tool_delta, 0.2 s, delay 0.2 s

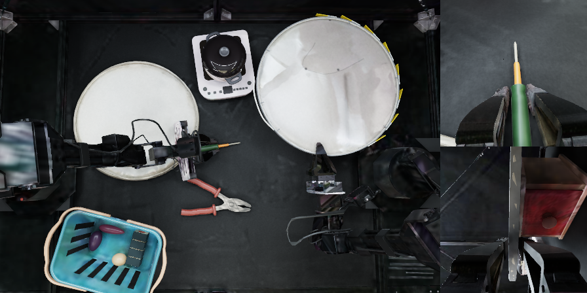R 243 737 63, -4 1 100, 1 100 -1, 10. L -5 845 74, 88 46 16, 18 0 -98, 15. Camera 857, 1 100 9, 100 -1 0

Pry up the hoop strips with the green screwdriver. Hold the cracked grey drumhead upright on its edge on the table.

R500500500500500500490 L501501499499500500485
